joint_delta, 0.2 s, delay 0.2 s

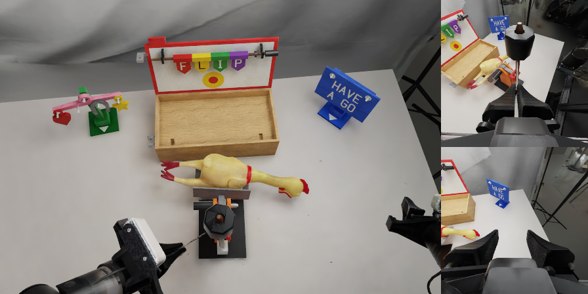R joints -14 43 -42 -1 44 0, 232 -359 282, 76 -20 -62, -26 -97 0, 52. L joints -27 56 -53 -32 53 44, 189 98 295, 37 -67 -64, -88 -47 -1, 3. Camera 94 30 899, 43 -4 -90, -9 -100 0

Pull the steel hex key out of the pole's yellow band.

R500500500500500500502 L566455519465563546497
